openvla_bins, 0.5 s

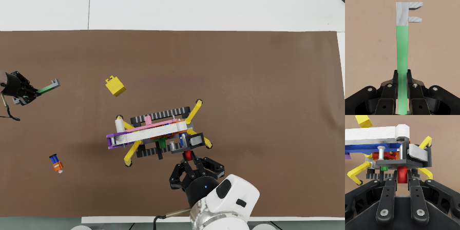R 45 115 482, -17 -38 91, 97 -21 10, 20. L -554 -90 716, 0 10 100, -42 -90 9, 14. Camera 748, 0 -11 -99

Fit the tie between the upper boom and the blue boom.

128 128 128 128 128 128 0 128 128 129 128 128 129 0
